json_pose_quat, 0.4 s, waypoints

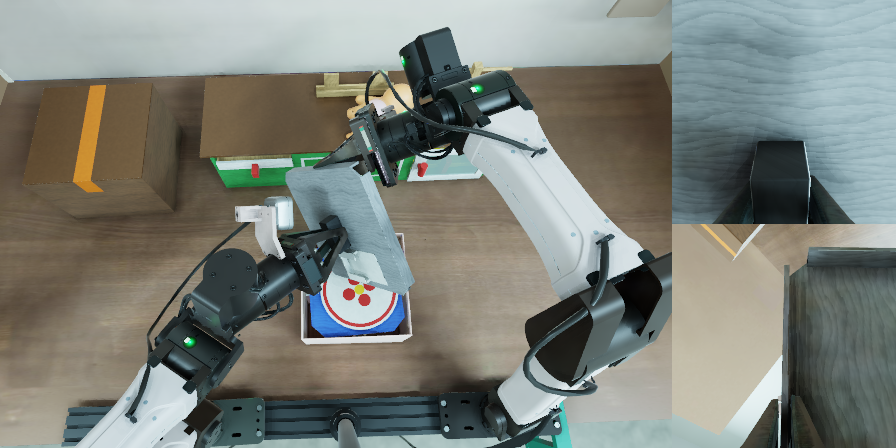R 340 33 296, -13 90 -41, -69 -38 -61, 3. L 257 23 238, 61 -75 -24, -37 -54 75, 20. Camera 68 28 791, 35 -1 -94, -3 -100 0
{"right": {"position": [0.340, 0.033, 0.296], "rotation": [0.479, -0.791, 0.286, 0.253], "gripper": 0.003}, "left": {"position": [0.257, 0.023, 0.238], "rotation": [0.478, 0.788, 0.000, 0.387], "gripper": 0.020}}

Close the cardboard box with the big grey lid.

{"right": {"position": [0.341, 0.032, 0.296], "rotation": [0.479, -0.790, 0.287, 0.253], "gripper": 0.022}, "left": {"position": [0.256, 0.023, 0.236], "rotation": [0.478, 0.789, 0.001, 0.386], "gripper": 0.011}}
